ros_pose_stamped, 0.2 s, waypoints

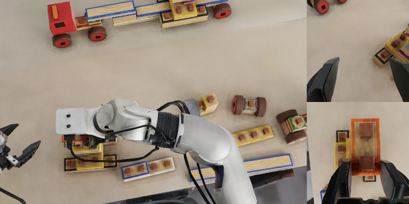R 271 144 136, 2 48 -88, 100 -1 1, 31. L 287 282 120, 65 -56 -51, -65 -76 0, 62. Camera 70 17 929, 31 -3 -95, -10 -100 0
right_pose: {position: {x: 0.2714, y: 0.1438, z: 0.1358}, orientation: {x: -0.688, y: -0.682, z: -0.180, w: 0.169}}
right_gripper: {position: 0.0312}
left_pose: {position: {x: 0.2870, y: 0.2815, z: 0.1200}, orientation: {x: 0.814, y: -0.302, z: 0.465, w: 0.172}}
left_gripper: {position: 0.0615}

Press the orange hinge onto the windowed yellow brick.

right_pose: {position: {x: 0.2640, y: 0.1363, z: 0.1334}, orientation: {x: -0.692, y: -0.678, z: -0.180, w: 0.173}}
right_gripper: {position: 0.0000}
left_pose: {position: {x: 0.2869, y: 0.2816, z: 0.1200}, orientation: {x: 0.814, y: -0.303, z: 0.465, w: 0.172}}
left_gripper: {position: 0.0618}
